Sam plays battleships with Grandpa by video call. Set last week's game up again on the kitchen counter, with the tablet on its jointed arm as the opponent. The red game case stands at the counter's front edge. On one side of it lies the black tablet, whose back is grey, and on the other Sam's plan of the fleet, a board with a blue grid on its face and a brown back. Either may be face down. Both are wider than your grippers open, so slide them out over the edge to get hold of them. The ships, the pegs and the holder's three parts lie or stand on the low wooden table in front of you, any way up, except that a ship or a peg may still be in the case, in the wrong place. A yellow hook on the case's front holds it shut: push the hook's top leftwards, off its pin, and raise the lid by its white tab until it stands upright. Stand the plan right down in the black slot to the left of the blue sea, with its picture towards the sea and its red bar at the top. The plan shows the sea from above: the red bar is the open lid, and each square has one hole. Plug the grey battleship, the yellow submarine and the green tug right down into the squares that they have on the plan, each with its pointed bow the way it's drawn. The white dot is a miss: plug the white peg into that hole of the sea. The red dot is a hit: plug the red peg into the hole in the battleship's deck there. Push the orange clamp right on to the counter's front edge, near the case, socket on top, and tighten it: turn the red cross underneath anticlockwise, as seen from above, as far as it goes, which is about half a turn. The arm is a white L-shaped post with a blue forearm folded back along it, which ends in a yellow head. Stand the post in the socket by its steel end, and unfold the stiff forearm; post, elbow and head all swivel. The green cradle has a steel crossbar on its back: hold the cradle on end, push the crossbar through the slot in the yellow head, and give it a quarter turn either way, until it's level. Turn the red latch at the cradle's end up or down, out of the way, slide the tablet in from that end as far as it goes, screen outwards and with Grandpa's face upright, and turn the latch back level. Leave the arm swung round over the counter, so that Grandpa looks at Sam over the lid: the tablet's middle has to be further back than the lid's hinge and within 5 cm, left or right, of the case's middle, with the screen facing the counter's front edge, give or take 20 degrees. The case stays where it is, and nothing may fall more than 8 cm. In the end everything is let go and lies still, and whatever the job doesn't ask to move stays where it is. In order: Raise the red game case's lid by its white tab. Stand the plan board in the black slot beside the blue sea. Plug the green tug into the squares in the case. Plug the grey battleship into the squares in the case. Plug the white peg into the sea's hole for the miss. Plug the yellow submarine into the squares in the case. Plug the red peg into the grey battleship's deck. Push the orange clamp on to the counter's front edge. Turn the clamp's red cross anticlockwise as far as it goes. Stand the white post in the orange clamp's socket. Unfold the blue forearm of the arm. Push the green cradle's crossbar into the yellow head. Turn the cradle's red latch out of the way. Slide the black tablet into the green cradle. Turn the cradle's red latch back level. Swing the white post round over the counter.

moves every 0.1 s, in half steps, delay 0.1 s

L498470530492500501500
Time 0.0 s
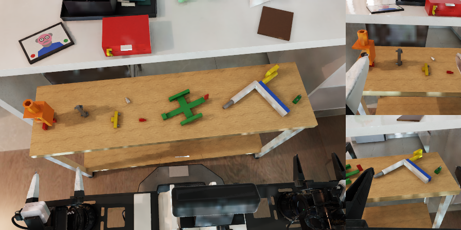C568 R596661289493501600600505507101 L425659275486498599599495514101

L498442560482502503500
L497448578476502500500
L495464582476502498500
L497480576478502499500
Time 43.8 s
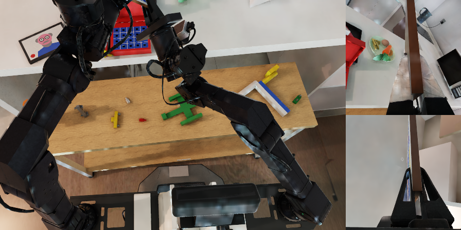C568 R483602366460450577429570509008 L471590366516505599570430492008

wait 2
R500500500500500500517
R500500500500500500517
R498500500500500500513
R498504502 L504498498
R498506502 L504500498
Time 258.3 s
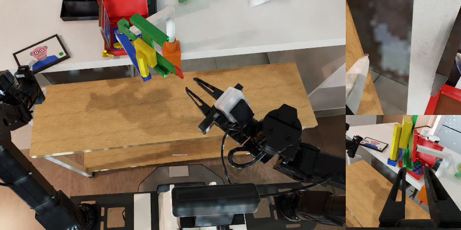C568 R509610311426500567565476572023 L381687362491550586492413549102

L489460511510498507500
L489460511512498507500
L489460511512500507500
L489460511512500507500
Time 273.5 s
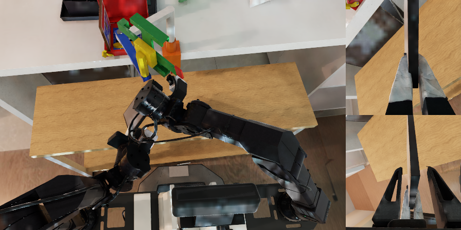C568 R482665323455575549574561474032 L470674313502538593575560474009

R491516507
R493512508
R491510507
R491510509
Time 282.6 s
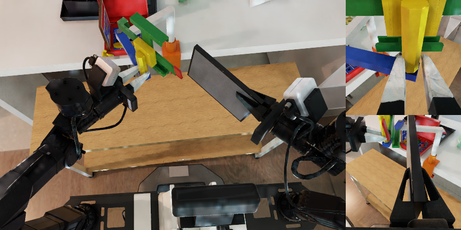C568 R531603305428515567568498573009 L483623330567512574574500433020

L502498500502500500481
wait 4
R486500501
R476500500
R472500500
R474498500
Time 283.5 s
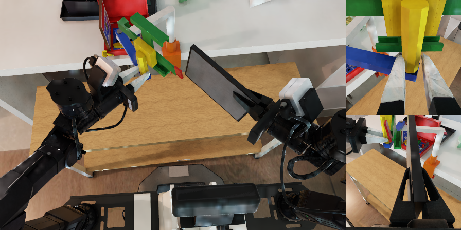C568 R529604305428516567568497573009 L483623330567512574574500433020

R480496501502502500492
R488494501
R488496499
R486496497
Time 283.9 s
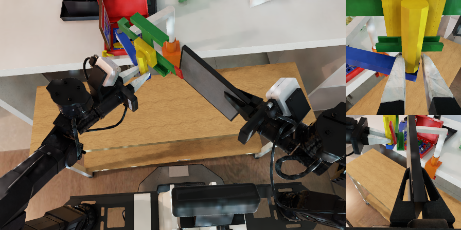C568 R526604305428516568568496573009 L483623330567512574574500433020

R484496495
R486498497
R492496499
R498496500
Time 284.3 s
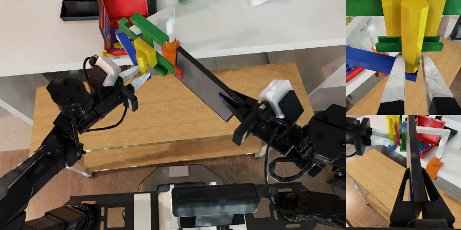C568 R523604304428516568568496573009 L483623330567512574574500433020

R500496500
hold
hold
hold
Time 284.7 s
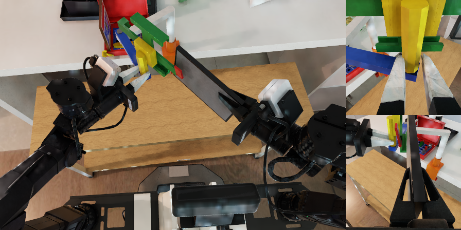C568 R523604304428516568568496573009 L483623330567512574574500433020

hold
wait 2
R490502499500498504492
R480506501499498508492
R475508508
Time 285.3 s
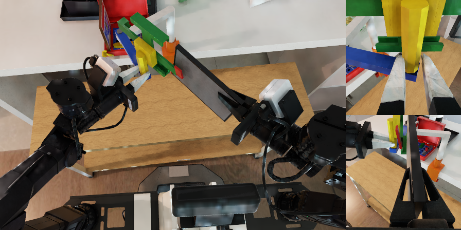C568 R522603304428513568568498573009 L483623330567512574574500433020

R477510515
R485510513
R491508507
R498508504
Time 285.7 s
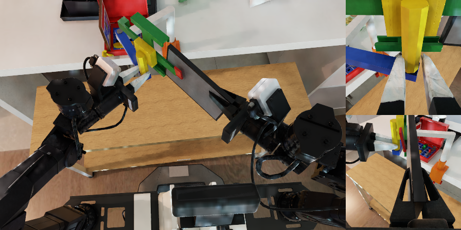C568 R519605305427513568568499573009 L483623330567512574574500433020

R498510504
R494506506498498498492
R489500509496498496492
R487498511496498496492
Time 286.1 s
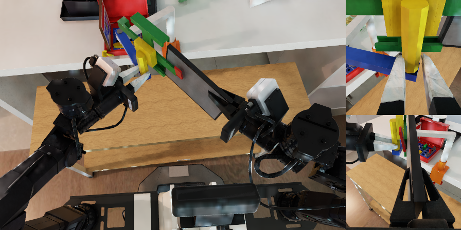C568 R518606306427513567568499573009 L483623330567512574574500433020

R487498511494500496492
R485496513494500494492
R483494513495498492492
R483494515495498492492
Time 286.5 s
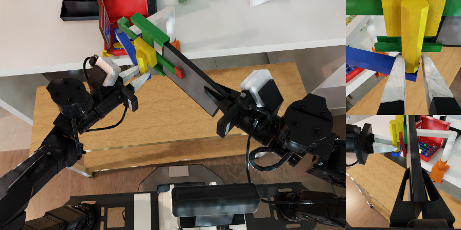C568 R516604308428517567568500573009 L483623330567512574574500433020

R483492515494498494492
R483492515494500494492
R483492515492500493492
R489494509496498496492
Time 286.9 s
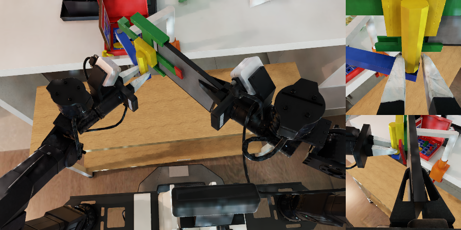C568 R513603311429522566568499573009 L483623330567512574574500433020

R494498506
hold
hold
hold
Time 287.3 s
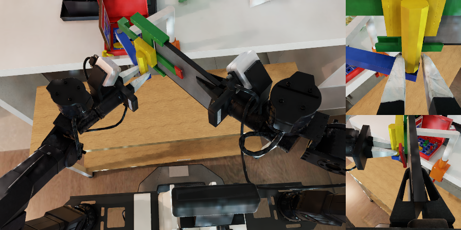C568 R512602311429524566568499573009 L483623330567512574574500433020

R489502509
R481502517
R474502522
R474502524
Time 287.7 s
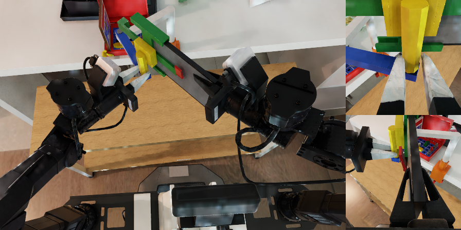C568 R510602313428524566568500574009 L483623330567512574574500433020

R483502515 L500500500500500500515
R491502507 L500500500500500500515
L500500500500500500513
L500504500
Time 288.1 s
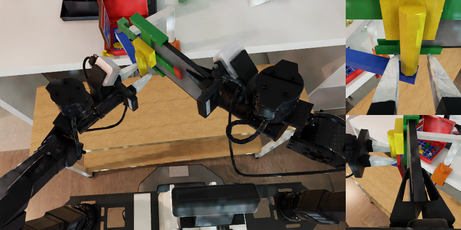C568 R508602316428524565567500574009 L483622330567511574574500433033

L500504500
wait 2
L477498478496500498508
L457492459494498494508
L457486459496498494505
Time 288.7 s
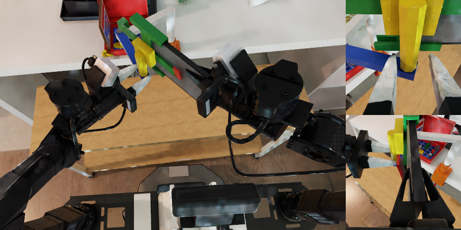C568 R508602316428524565567500574009 L482623328567513573574498433039

L473484482491496483500
L486488503480492473500
L489494513476492470500
L489492513478494470500
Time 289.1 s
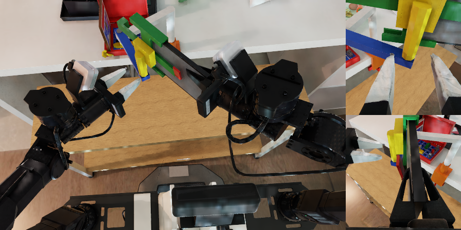C568 R508602316428524565567499574009 L477620325566510575575481436042

L489490513478494470500
L489490513478492468500
L489490515480492469500
L489490515480494469500
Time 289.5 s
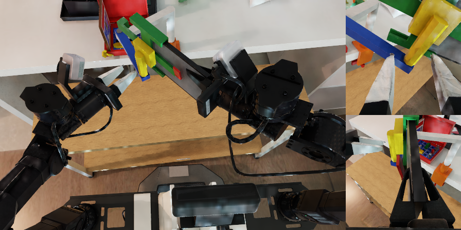C568 R508602316428524565567499574009 L475619327564508576570455445042

L487492515480494469500
L487490515480492469500
L487490515480492469500
L489488517480494469500
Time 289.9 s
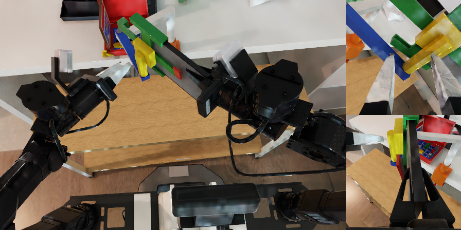C568 R508602316428524565567499574009 L472617329562505578559432457042

L487488519482492469500
L487490519482492469500
L487490519482492469500
L487488521482492467500
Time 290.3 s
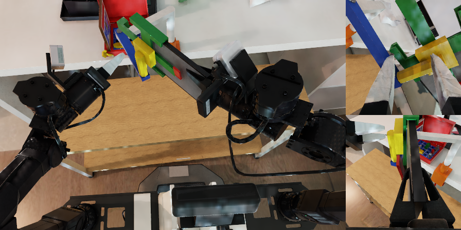C568 R508602316428524565567499574009 L470615333559503580543415471042

L488486523482490467500
L488486523484490467500
L490488523486492469500
L493490522488492475500
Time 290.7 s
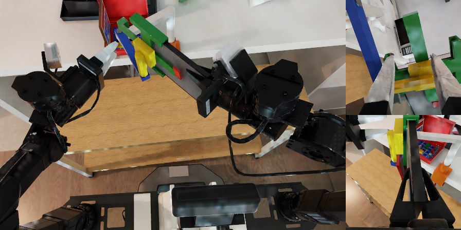C568 R508602316428524565567499574009 L468613337554499584522404485042

L493492520489494481500
L497492516491496483500
L495494514493494484500
L495494514493494484500
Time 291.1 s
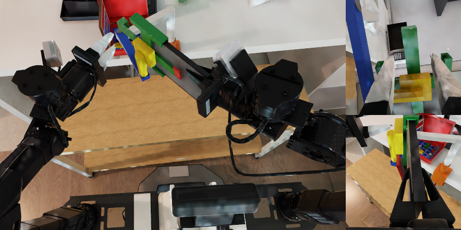C568 R508602316428524565567499574009 L467611340550498586509401492042

L497492514493496485500
L499492512495496490500
L502496506
hold
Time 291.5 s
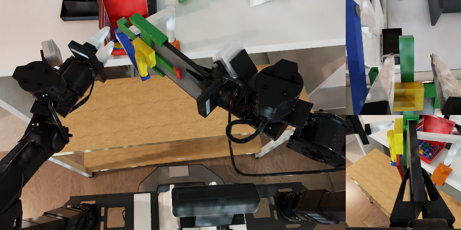C568 R508602316428524565567499574009 L466609342547497588500400496042

hold
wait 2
L509504515500502500494
L516506527498502500494
L516508527
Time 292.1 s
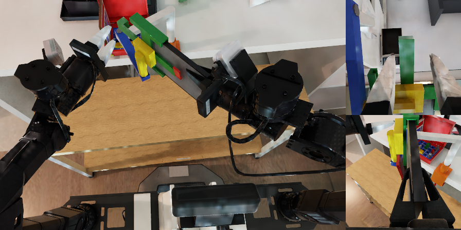C568 R508602316428524565567499574009 L467609344547497588500400497038

L513506523
L511502519
L511500517
L507500513
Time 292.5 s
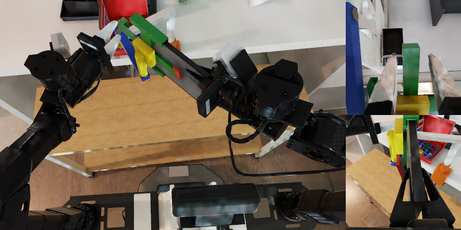C568 R508602316428524565567499574009 L469610348548498588500400498037

L505502510
L507500513
L509500515
L509500515
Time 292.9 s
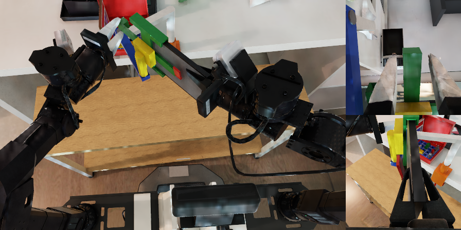C568 R508602316428524565567499574009 L470610350548498588500400498037

L503500508500500500464
L502500502500500500464
L500500500500500500478
L500500500500500500478
